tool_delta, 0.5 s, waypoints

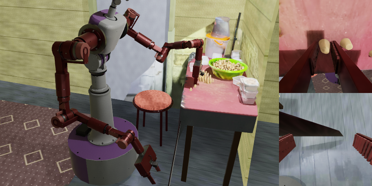R 92 1079 1002, 48 86 -18, -34 -1 -94, 92. L 411 782 1610, 0 100 0, -33 0 -94, 20. Base. Head 47 47. Camera 804, 0 48 88, 100 0 0

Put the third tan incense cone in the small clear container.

R500500500500500500500 L500500500500500500491 B500500500 E499499
